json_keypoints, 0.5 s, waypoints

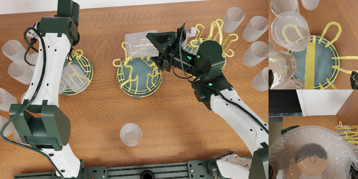R 371 -28 308, 57 82 -5, -6 -3 -100, 78. L 423 294 218, 26 50 -82, 90 -43 2, 93. Camera 15 32 903, 34 0 -94, -6 -100 -2
{"right": {"points": [302.9, -126.3, 314.5, 373.6, -26.3, 356.9, 368.0, -28.8, 259.2]}, "left": {"points": [391.5, 233.6, 316.6, 473.6, 269.3, 218.9, 372.3, 318.3, 216.5]}}

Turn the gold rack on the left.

{"right": {"points": [305.1, -123.5, 334.8, 372.9, -24.6, 363.7, 373.3, -24.6, 306.8]}, "left": {"points": [394.4, 235.9, 311.2, 475.2, 273.3, 212.8, 373.4, 322.2, 212.7]}}
